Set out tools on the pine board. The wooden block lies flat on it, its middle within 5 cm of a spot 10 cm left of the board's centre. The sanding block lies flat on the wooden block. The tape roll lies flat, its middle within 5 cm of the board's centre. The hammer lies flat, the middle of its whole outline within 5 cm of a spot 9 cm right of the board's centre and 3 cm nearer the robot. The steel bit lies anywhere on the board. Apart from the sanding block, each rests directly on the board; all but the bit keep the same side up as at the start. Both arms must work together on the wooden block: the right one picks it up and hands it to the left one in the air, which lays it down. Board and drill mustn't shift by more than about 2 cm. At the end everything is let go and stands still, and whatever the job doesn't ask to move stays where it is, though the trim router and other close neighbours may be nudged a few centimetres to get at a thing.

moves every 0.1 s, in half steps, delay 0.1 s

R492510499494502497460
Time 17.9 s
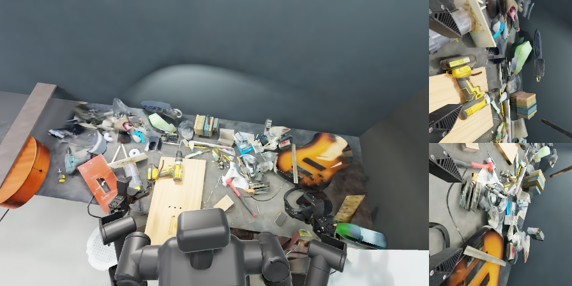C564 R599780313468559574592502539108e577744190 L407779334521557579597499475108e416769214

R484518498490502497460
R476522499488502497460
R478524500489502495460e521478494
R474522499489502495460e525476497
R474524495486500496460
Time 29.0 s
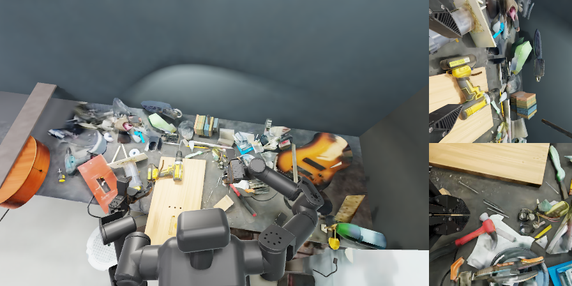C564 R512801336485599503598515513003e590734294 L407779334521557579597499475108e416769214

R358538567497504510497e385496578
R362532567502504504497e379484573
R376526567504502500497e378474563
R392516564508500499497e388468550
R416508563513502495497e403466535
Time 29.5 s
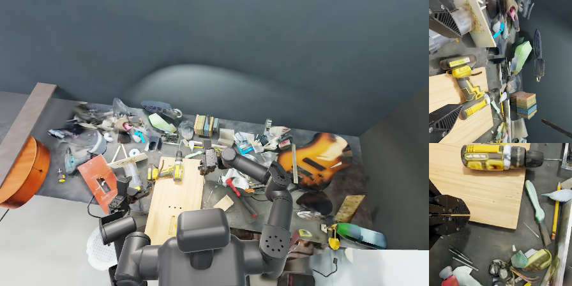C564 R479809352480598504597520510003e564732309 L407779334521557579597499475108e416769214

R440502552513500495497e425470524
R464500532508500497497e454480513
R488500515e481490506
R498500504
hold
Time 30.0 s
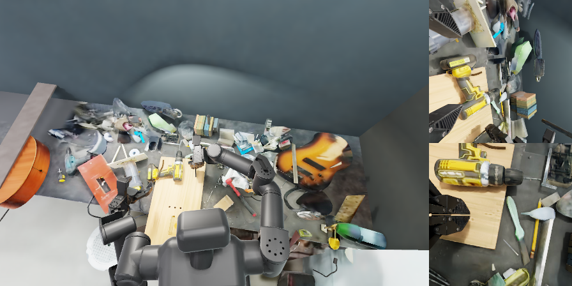C564 R471809359482598510598517511003e551728314 L407779334521557579597499475108e416769215

hold
hold
R498508500 L493500509498500500468
R498518500 L486502517498500502468
R500524498 L483500524498502502472
R502526496 L483502524496502500485
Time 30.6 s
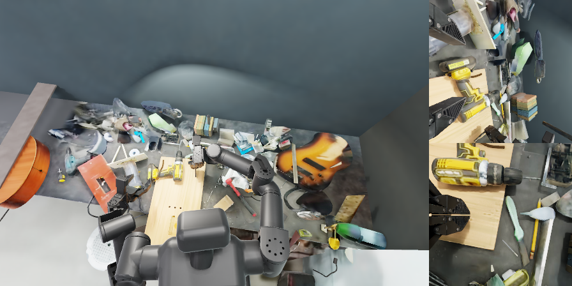C564 R471812360482598510598517511003e550728313 L405779336520559578597499475078e413769218

R500526496 L481500524
R500528498 L483500524498500502500
R500528496 L483500522
R502526496 L481498524498502502500
R500520496 L481502522496502502500e465490528
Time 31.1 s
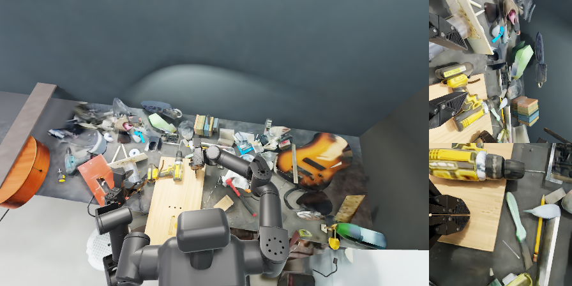C564 R471818360482598510598517511003e549730313 L401779342520561577597500475076e407769225

R500516498 L483500524
R500512498 L481500524496500502500
R500510496 L481502524
R500506496500498500515 L483500524498502502500
R500504496500498500515 L483500522496502500500
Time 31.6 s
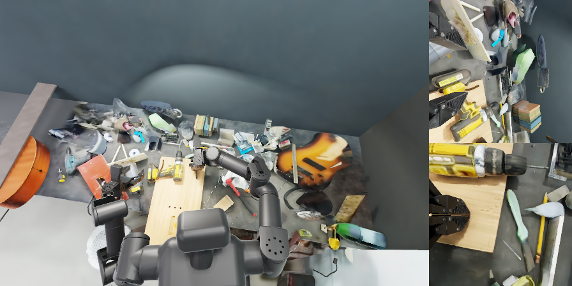C564 R471820360482598510598517511005e548731312 L396780347520563575597500474076e400767231

R500502498500500500512 L483498524
R500502498500500500505 L483500524498500502500
L485502523496500502500
L483500524
R504490498 L483500524496498502500
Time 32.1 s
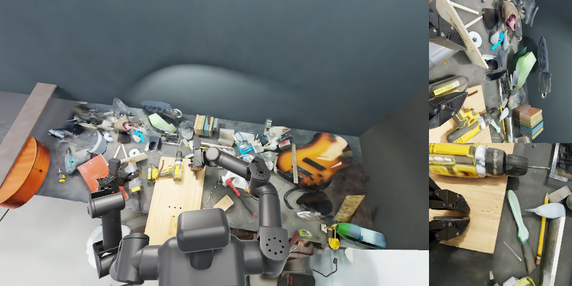C564 R471820360482598510598517511017e549731312 L391780353520566573597500474076e395765238

R504476498 L483502524
R504468500 L483500526496500502500
R502466502 L481502526496498502500
R502466502 L483500526496498502500
R500472502e509482507 L488502521
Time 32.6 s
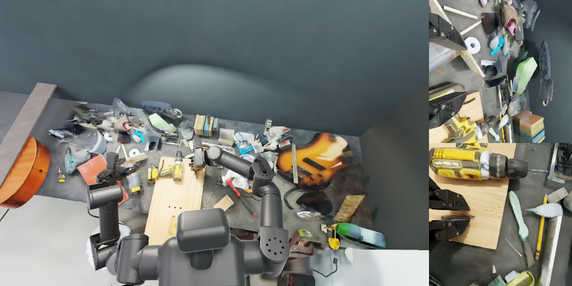C564 R472814358482598509598517511017e552729313 L387781359518569570597500475076e392762245

R506476499500500500527e515482506 L486500521496498502500
R517478496500498500527 L483502522
R517478496502498500520 L483500524496498502500
R519484494502496500507 L485502525496496502500
R521490490 L485502526496496502500
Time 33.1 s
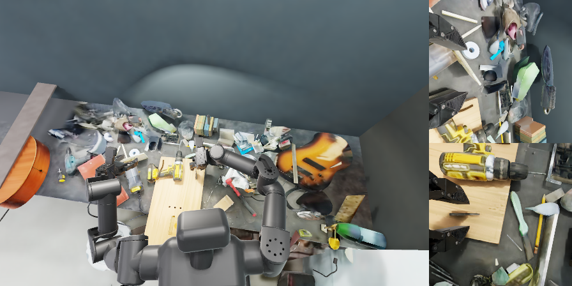C564 R475809357482598509598517513043e557727313 L384782364516571568597500478076e390759251

R527494489502496500500 L485504526496494502500
R526496487502496500500 L483502526496494502500
R524496487502494500500 L485502525496496502500
R526498487502494500500 L481502524494494501500
R526500487502494502500 L483504526494492501500
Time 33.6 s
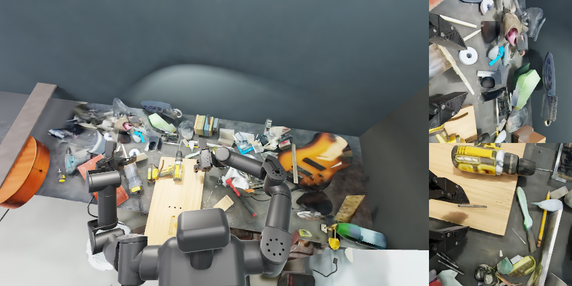C564 R482809354481598510597517518043e565727312 L380783370512575566598500482076e389756259

R524504487502494502500 L485502528494492501500
R526504487502494500500 L487504527494492501500
R526502485502494500500 L487504527494492501500
R526504485500494500500 L487506527494492501500
R526504485500494500500 L487506529494494499500
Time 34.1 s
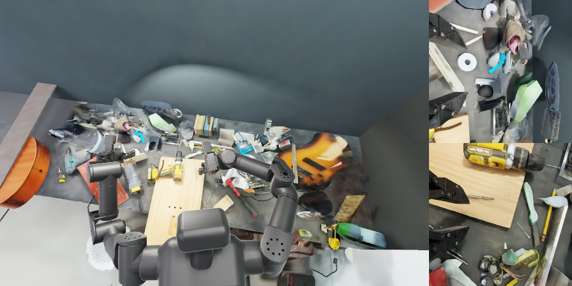C564 R488809350480597511596517523043e572726310 L376785376506578562599500489076e389753268

R524504487502494500500 L489504527496494500500
R524504485 L487506525494492501500
R524506483500494500500 L491512523492490501500
R526506485502492500500 L491516523492490499500
R528504485502494500500 L491516523494490499500
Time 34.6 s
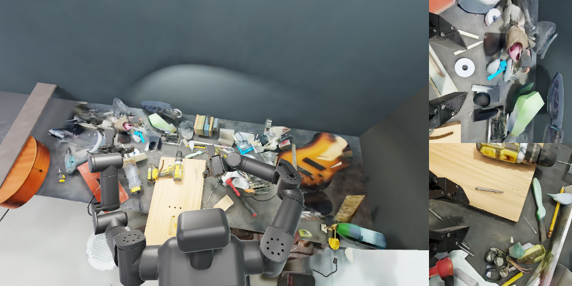C564 R494810347479597511594517529043e578726307 L373788382502582557600500497076e391749277

R522504486 L492512517494492499500
R519504488500496502500 L496514514494492499500
R522504486502494502500 L494520513494490501500
R528504485502494500500 L496526514492490499500
R526506483502494500500 L496526514492490499500
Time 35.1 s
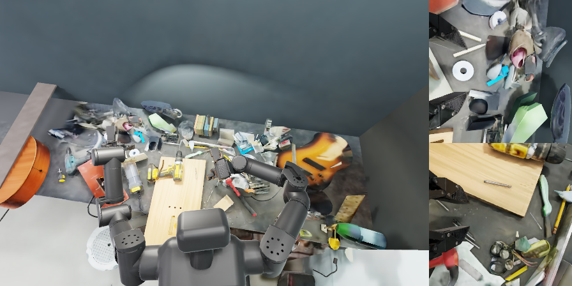C564 R500811344478597511593517533043e584725304 L370793385497585552600500505076e396747284

R517504488500494500500 L495516509494492499500
R519504488500494500500 L501518506494494497500
R521502488 L498522504494492499500
R528504487502496500500 L502528504494492499500e532500524
R526506483502492500500 L502528504494492499500e534498524
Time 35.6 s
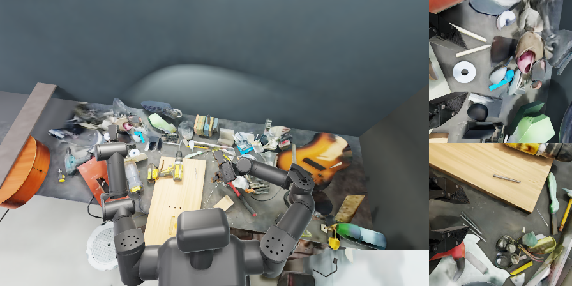C564 R506812341477597512591517538043e589724301 L369798386493588547599501513076e400745289

R526506483502492500500 L508530505494492497500
R522504486 L502524504494492497500
R524504487500496502500 L502520502496492498500
R524504485500494502500 L500520502496492498500
R528504485502494500500 L502524500496494498500
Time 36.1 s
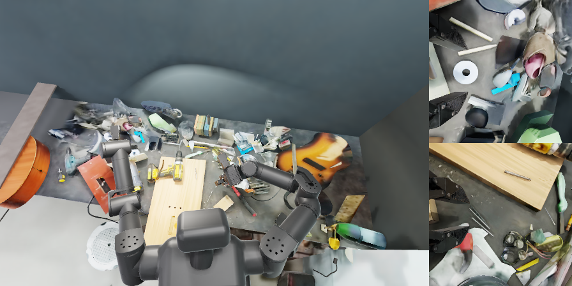C564 R512813337476596512589517543043e595723297 L369805387492590542598500520076e406744293

R526504485502494500500 L502522500496494500500
R526504483500494500500 L502522500494494499500
R526504485500494500500 L504522500494494497500
R526504485502494500500 L502520500496492498500
R522504486502494500500 L502518500498494498500
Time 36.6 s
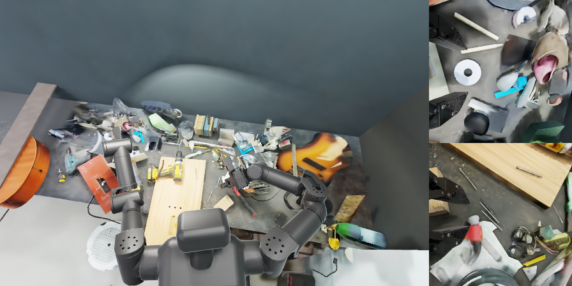C564 R518814334475596512586516548043e600721293 L369811386490592537597501525076e408742297

R522506484500494502500 L504514500498496498500
R524504485500494502500 L502512500
R528504485 L504510502498496500500
R522504486502496500500 L502512500
R520504486502494500500 L504510502498498498500
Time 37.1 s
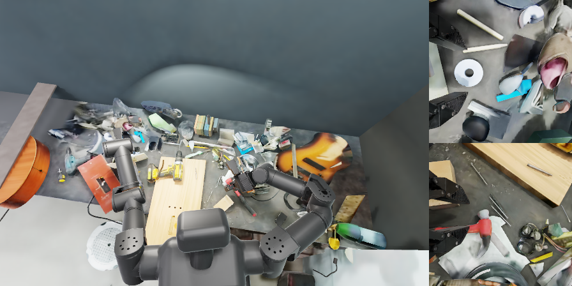C564 R524815331474596512584516552043e604720289 L370815386489593535596500528076e410741298

R520504486 L500508500498498498500
R517504488500496500500 L502506500498498498500
R515504490 L504506502
R511502491500496502500 L504506502498498500500
R511502493 L504504502
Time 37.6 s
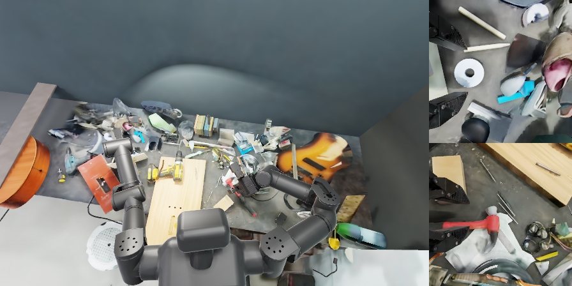C564 R528815328473595511581517556043e607719285 L369817385489594533595501530076e410739299

R513502493 L504502504
R511502493500498500500 L502502502
R509502493 L502504500500498498500
R509502493500496500500 L502504502
R509502493 L504502502
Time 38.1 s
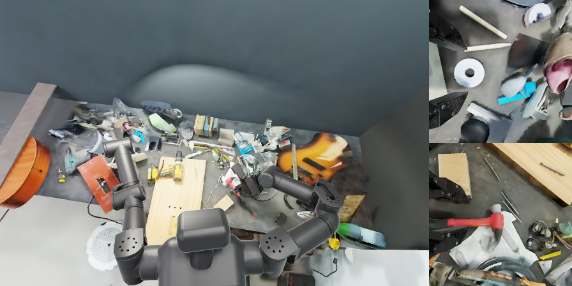C564 R531816327472595511580517557043e609718283 L369818385489594532595500531076e410738300

R509502493 L504500502
R507502493500498500500 L504502502500498500500
R507502493 L502504500
R509502495500498502500 L504504502
R509502495
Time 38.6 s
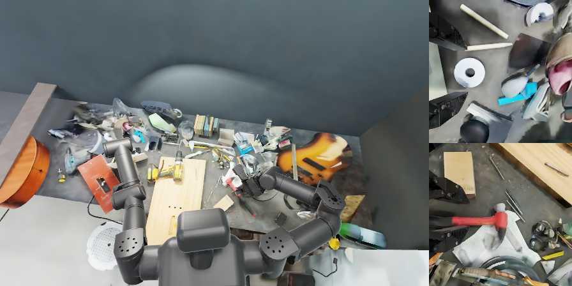C564 R532816326471595511579517559043e610717282 L369819385489594532595500532076e410737300

R509502493502498500500
R507502493
R505502492
hold
hold
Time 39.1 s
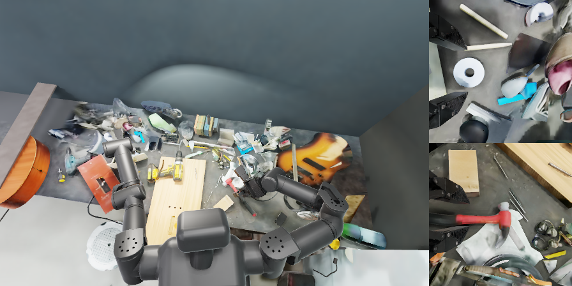C564 R534817325472595512579516560043e611716280 L370819385489594532595500532076e410737301

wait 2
R500506500 L499504506502502500500
R498512502500498500500 L498508514504506500500
R498516502 L498510514504508502500
R496516500 L493506511504506502500
R498512500 L495506509504506502500
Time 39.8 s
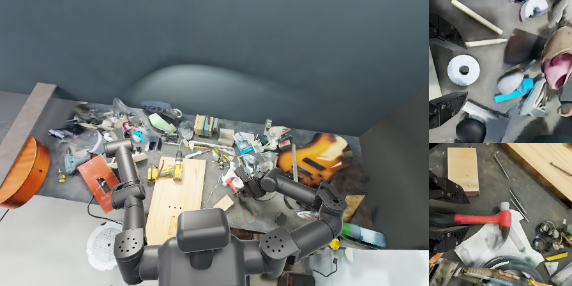C564 R534819325471595511578516560043e611717280 L370820389490593536596500528076e410737301

R498512500 L494510501
R498510502 L496514498
R498510500 L497516494
R498510502 L496512496
R498510502 L496508500
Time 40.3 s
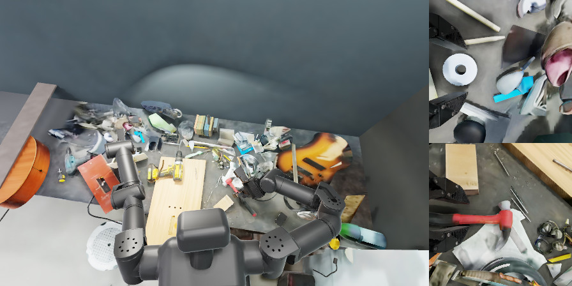C564 R534821325471595511578516560043e610718281 L370823389490592537597500526076e410737301

R498508500 L496508500
R498508500500498500500 L496510500
R498508500 L496506500
R498508500 L496506498
R498508500 L494506497
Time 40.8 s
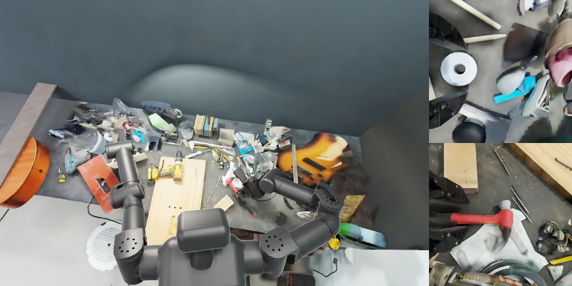C564 R533823325471595511578516561043e610719281 L370825390490592537597500526076e409735301

R498508500 L496510496498502500500
R498508500 L496510496e488488501
R498508502 L496508498
R498506502 L489506495
L494502497
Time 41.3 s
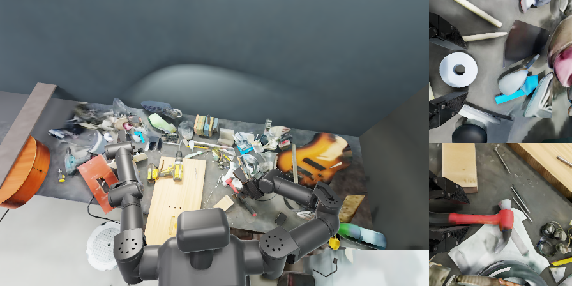C564 R533825325471595511578516561043e609720282 L370827389491593536597500525076e408734302

L496500498
L494500497
L494500497
L496502496
hold
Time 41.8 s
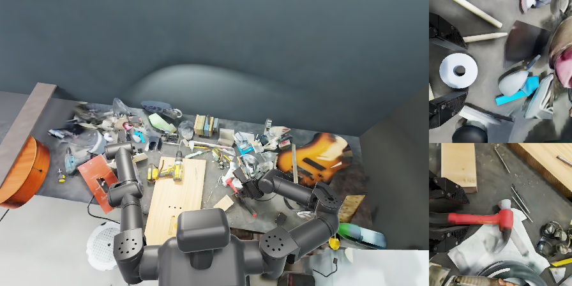C564 R533825326471595511578516561043e609720282 L370827389490593536597500525076e408733302

hold
hold
hold
R500500500500500500460 L500502498500500500466
R500500500500500500460 L500500500500500500466
